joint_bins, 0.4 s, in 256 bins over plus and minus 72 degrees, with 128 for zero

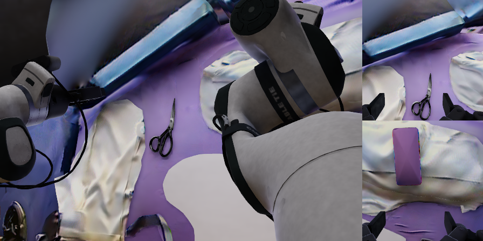R joints 8 9 4 -123 -11 138 5, 581 -204 215, 15 -9 -99, 24 -96 13, 89. L joints 4 -11 -3 -134 -2 151 3, 595 313 356, 48 0 -88, -1 -100 0, 89. Camera 262 -246 893, 34 45 -83, 1 -88 -47

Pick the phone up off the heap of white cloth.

133 157 129 162 125 113 128 255 128 146 126 146 132 128 123 255
